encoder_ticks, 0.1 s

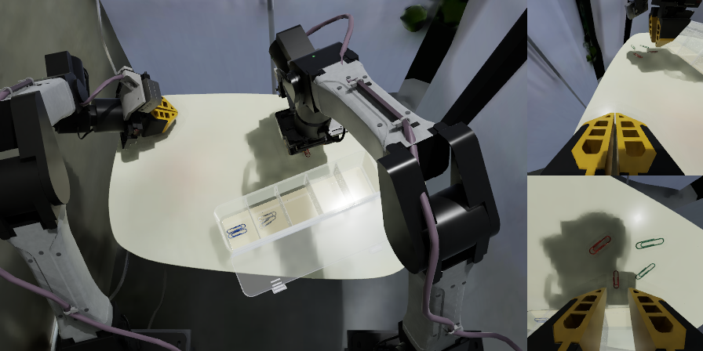R joints 25 116 85 -57 1 7, 349 -66 34, 3 1 -100, 31 -95 0, 26. L joints 14 128 75 -36 65 87, 408 176 21, 23 -87 -43, -97 -26 1, 0. Camera 1 -2 853, 33 1 -94, 0 -100 -1
2334,3371,3019,1395,2056,2127,26,2203,3499,2904,1635,2790,3043,0

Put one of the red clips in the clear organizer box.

2335,3376,3000,1415,2056,2129,25,2203,3499,2904,1634,2790,3043,0
